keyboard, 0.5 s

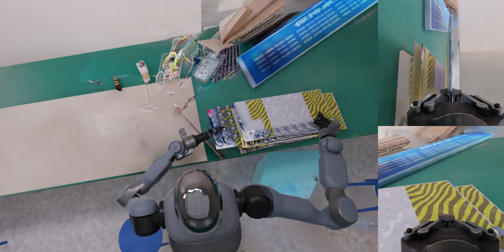R 700 1295 537, 20 52 83, 97 1 -24, 0. L 130 1266 441, 88 15 45, 15 -99 4, 9. Camera 1428, -5 94 34, 100 5 0

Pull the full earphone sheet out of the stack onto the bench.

R> f14 w1 L> a110 r4 s21 j1 x9
